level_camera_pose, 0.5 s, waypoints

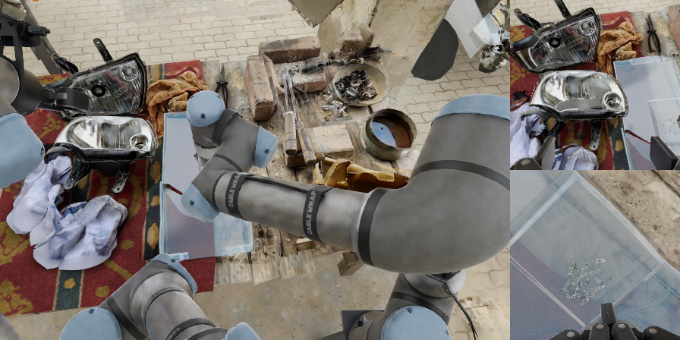R -87 832 451, 0 100 2, 79 1 -62, 1. L -349 494 413, -1 87 49, 100 1 -1, 88. Camera 923, 2 87 50, 100 -2 0
R478708363500600502579501438001 L413623353499587549600501499088

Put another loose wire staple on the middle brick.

R482698419498600507594504465000
